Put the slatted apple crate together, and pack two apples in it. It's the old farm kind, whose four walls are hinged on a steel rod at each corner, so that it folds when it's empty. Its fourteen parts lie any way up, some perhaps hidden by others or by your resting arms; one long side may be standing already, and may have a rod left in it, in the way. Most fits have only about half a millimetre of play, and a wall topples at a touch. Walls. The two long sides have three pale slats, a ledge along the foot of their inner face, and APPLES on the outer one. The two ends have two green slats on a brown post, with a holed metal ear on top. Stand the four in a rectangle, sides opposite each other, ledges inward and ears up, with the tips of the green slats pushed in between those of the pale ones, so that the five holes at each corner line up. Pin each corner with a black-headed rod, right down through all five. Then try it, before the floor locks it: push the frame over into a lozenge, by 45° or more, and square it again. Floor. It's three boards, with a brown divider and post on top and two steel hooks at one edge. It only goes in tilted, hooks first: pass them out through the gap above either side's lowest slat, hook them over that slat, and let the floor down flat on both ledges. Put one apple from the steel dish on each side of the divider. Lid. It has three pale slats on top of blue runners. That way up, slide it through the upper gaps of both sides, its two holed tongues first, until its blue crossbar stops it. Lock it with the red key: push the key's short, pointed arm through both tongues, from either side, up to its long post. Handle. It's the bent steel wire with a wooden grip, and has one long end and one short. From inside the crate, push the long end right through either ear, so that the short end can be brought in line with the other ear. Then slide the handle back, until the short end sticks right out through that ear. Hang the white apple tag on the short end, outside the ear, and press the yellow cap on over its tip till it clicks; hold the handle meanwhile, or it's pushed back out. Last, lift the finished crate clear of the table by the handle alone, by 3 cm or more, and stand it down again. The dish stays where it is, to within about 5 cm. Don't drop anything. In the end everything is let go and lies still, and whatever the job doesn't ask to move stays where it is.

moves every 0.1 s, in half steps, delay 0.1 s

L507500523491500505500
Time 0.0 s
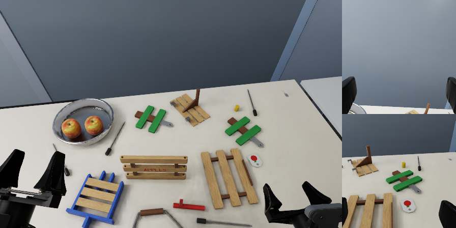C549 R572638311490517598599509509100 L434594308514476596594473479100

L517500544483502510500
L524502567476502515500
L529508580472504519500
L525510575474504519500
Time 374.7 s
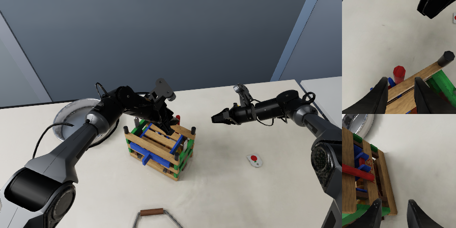C549 R536653376420556523559564550026 L501640366561571534547502412030

L520420412496514485500
L517436405495516491500
L515454407494516497500
L513470409494516501500
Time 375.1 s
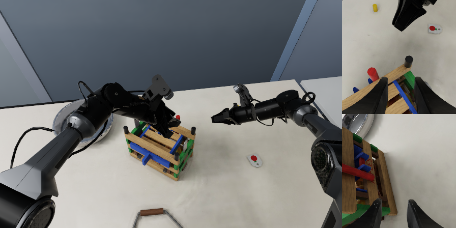C549 R536653376420556523559564550026 L502628354568567530542498409030

L507492408491516507500
L501506407491516511500
L495514407490516513500
L486528414490516519500
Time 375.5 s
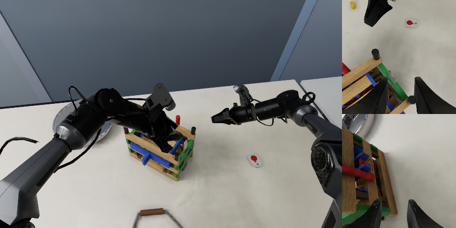C549 R536653376420556523559564550026 L503625339568570521534495406030

L479540419491514525500
L475548423491514527500
L470558428493512529500
L467562436492512531500
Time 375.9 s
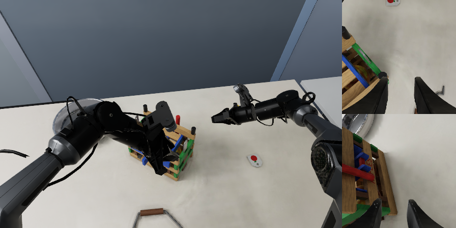C549 R536653376420556523559564550026 L499630326561578512527494404030

L464562444494510532500
L461566451494510532500
L459570455494510534500
L458570461494510532500
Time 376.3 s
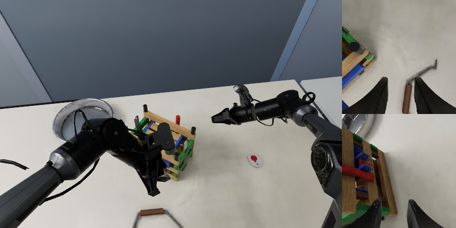C549 R536653376420556523559564550026 L493639316548587505522494403030

L458574465494510532500
L459576469497512530500
L459578473497512530500
L464584484497512528500
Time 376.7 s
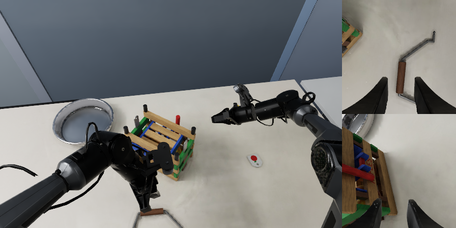C549 R536653376420556523559564550026 L486650310534594499516493402030

L471584493497512524500
L476582495496510520500
L482570498498510516500
L490558501499508512500
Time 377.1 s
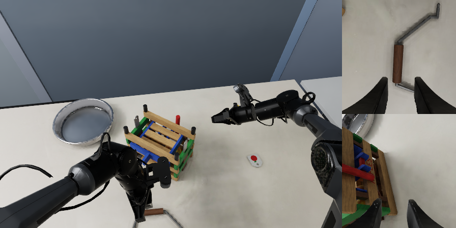C549 R536653376420556523559564550026 L481662307523597495513492401030

L494550503499506508500
L498546504497506506500
L498540504498504504500
L498536504
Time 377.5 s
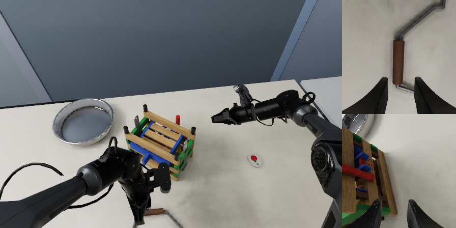C549 R536653376420556523559564550026 L480669307519598492510490401030

L498532502498502504500
L500532502
L500532502
L500530502
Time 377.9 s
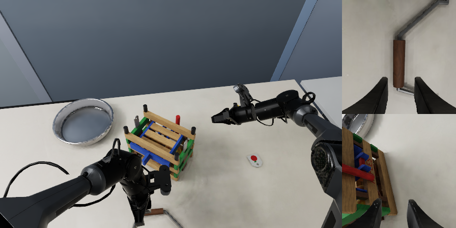C549 R536653376420556523559564550026 L480671307518598492509490401030

L500524500
L500518500
L500514500
L502514500
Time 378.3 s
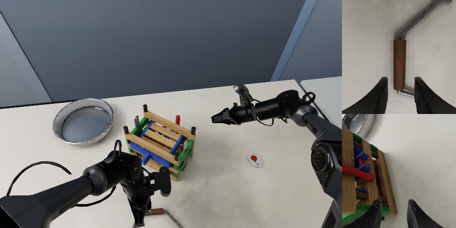C549 R536653376420556523559564550026 L480673307518598492509490401030

L502514500
L500510500
L500506500
hold
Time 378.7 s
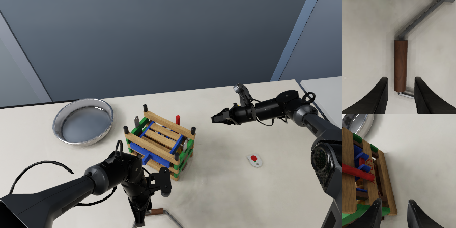C549 R536653376420556523559564550026 L480674307518598491509489401030

hold
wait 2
L504516498
L506528499
L506532497
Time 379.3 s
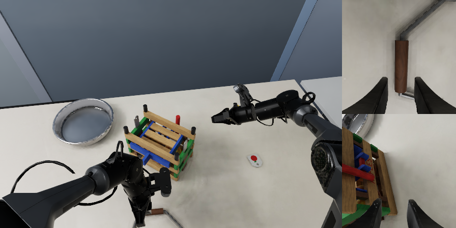C549 R536653376420556523559564550026 L480676307518598491510490401030

L509528495
L509524495
L508520497
L506514497
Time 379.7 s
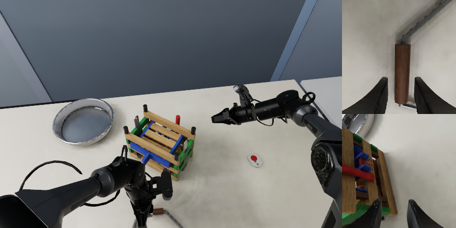C549 R536653376420556523559564550026 L481681307518598491510490401030

L504514496
L504514496
L504516496
L505514495
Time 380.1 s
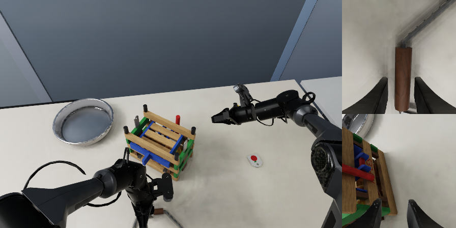C549 R536653376420556523559564550026 L481683307518598491510490401030

L504510496
L504504496
L502502496
hold
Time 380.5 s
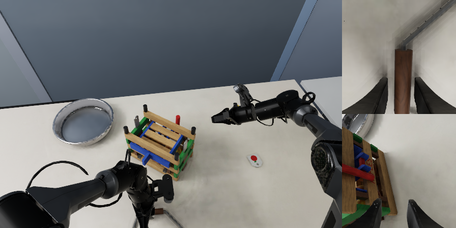C549 R536653376420556523559564550026 L482685306518598491510490401030

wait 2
R490492481507500505500 L502500498498502500478
R482484462515500510500 L502500500500502500478
R473476440524504515500 L500498500500502500489
R468470432530508518500 L500498500500502500491
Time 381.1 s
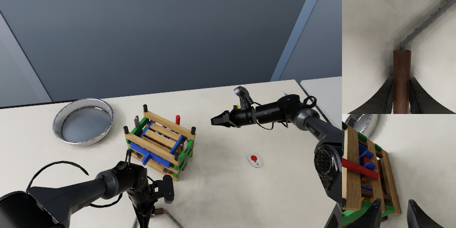C549 R534652372419552525557564552026 L482685306518598491509489401018

R475476453523508513500 L500498500500502500491
R485486476513504506500 L500498500500500500491
R493492493506502501500
R496498496 L502478500
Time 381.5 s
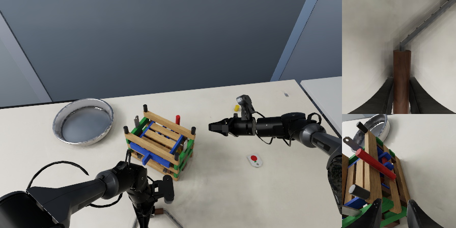C549 R531648365417544533555562556026 L482685306518598491509489401018

R497500494 L500458500
R495500493 L491438491504510502490
R497500494 L480424484509520507490
R498498496 L479418490521528507490
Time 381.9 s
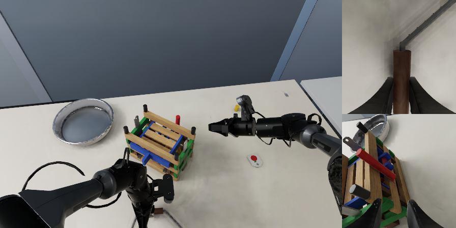C549 R531648365417544534555561556026 L481680305517598491506490401018

R500498498 L480418498530530505490
L489424511534530502490
L494428519536528500490
L505432529539526496490
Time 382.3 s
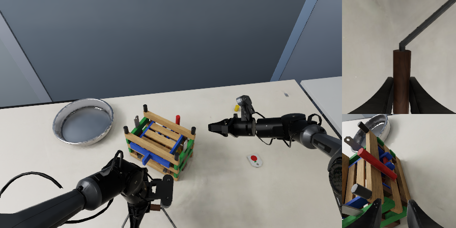C549 R531648365417544534555561557026 L480667306515599504490505401018

L510432535541524493490
L519430544544522489490
L525428549546522485490
L528424550548520485490
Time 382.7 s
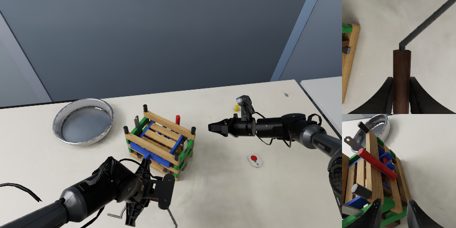C549 R531648365417544534555561557026 L482657310520596521477525406018

L530422552548520483490
L532418552548518483490
L532414552548516481490
L532410550548516481490
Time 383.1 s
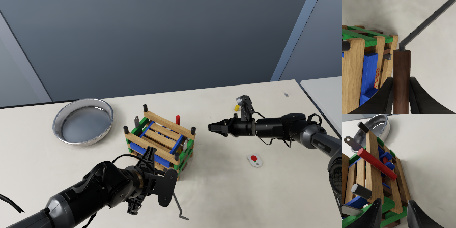C549 R531648365417544534555561557026 L487646319532585542469551420018

L532408550548516481490
L524432535534510486490
L522430535534508486490
L522420539538508482490
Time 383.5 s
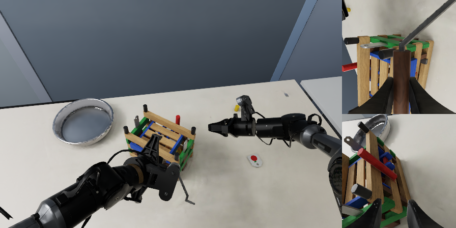C549 R531648365417544534555561557026 L491637325541574553468566432018

L518428532534508484490
L518420534536508482490
L520414539540508483490
L512430532532504486490
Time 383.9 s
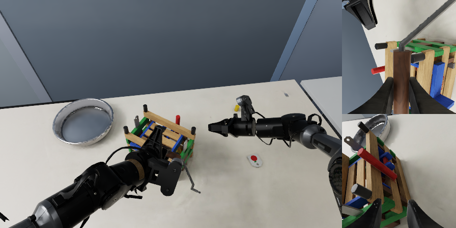C549 R531648365417544534555561557026 L496629329549562562469578446018

L512422536536504482490
L511414542541506479490
L512406552547506475490
L512408556547508473490
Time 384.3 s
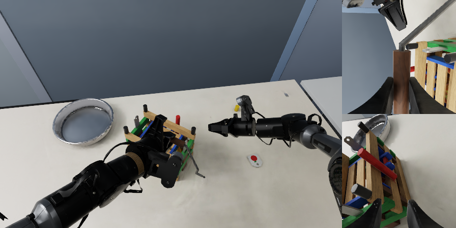C549 R531648365417544534555561557026 L498619335555546570474589462018

L502440569543508473490
L495470580538508470490
L493486560525508477490
L487512547510506481490
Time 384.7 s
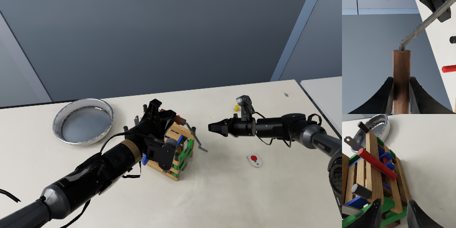C549 R531648365417544534555561557026 L498613347562522575485597484018

L483524538502504484490
L482530536498504484490
L482528532498502486490
L488512519499502488490
